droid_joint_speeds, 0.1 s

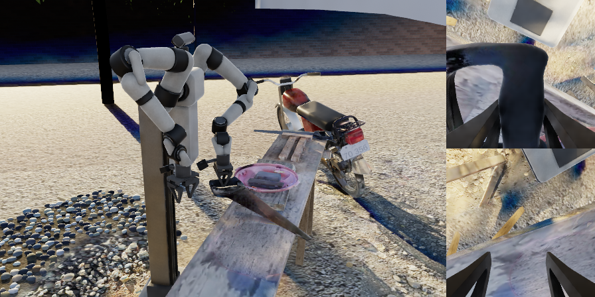R joints -66 111 -113 -127 -71 -23 -27, 127 -331 173, -1 0 -100, 50 86 0, 53. L joints -53 18 -108 -120 -41 44 -70, 213 -58 120, -2 5 -100, -42 90 5, 38. Torso joints 709. Base. Camera 538 -1588 845, -19 92 -34, 98 21 0

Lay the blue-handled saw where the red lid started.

[0.00, 0.00, 0.00, 0.00, 0.00, 0.00, 0.00, 0.40, 0.12, -0.25, 0.00, 0.33, -0.02, -0.11, -0.02, 1.00, 0.000, 0.000, 0.000, 0.00]
